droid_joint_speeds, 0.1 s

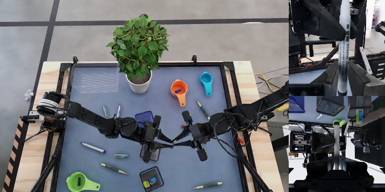R joints 23 66 45 1 6 2, -133 -93 258, -27 90 -34, -96 -28 0, 11. L joints -13 113 60 52 4 0, -131 -81 216, -29 -96 0, -96 29 0, 11. Camera -295 29 1035, 41 -1 -91, -1 -100 1

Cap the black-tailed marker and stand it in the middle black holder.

[-0.01, 0.01, 0.00, 0.00, 0.00, 0.00, 1.00, 0.02, -0.01, -0.07, 0.14, 0.03, 0.01, 0.55]
